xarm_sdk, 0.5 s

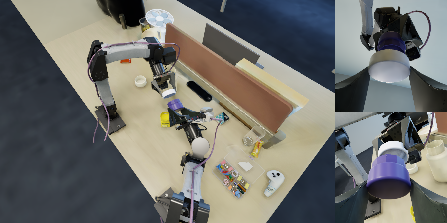R 220 -7 290, 25 92 29, 88 -10 -46, 59. L 242 75 299, -25 -89 -37, 95 -30 8, 60. Camera -23 -273 877, 30 41 -86, 79 -61 -1
right.set_servo_cartesian([220.2, -7.0, 290.1, -57.7, -57.0, -43.2])
right.set_gripper_position(579)
left.set_servo_cartesian([241.9, 75.4, 299.5, 168.3, 67.5, 61.9])
left.set_gripper_position(585)

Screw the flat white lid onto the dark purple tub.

right.set_servo_cartesian([220.3, -7.0, 290.1, -57.8, -57.0, -43.2])
right.set_gripper_position(175)
left.set_servo_cartesian([234.8, 55.7, 313.1, 162.6, 70.4, 56.1])
left.set_gripper_position(180)
